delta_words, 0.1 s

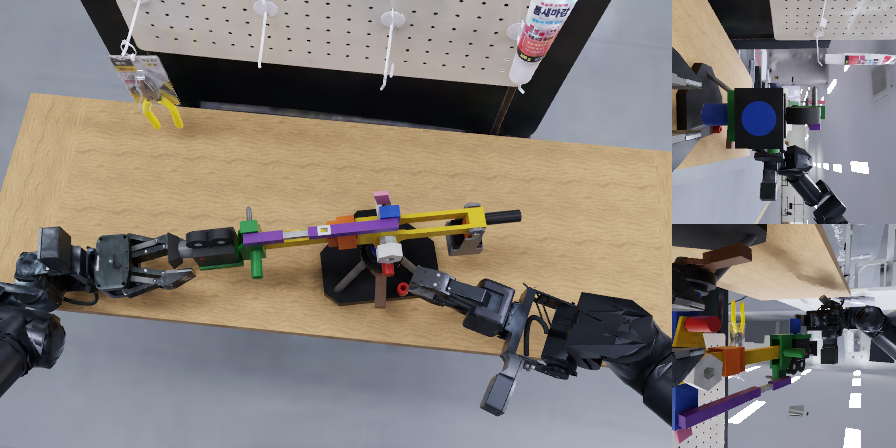R 119 906 265, -92 0 39, 0 -100 -2, 29. L -219 934 304, 100 -5 7, 7 1 -100, 33. Camera 1164, 0 93 36, 100 0 0

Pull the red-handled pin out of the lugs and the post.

R right 3 down 3 near 1 tipaway 0 open 1 L right 0 open 1
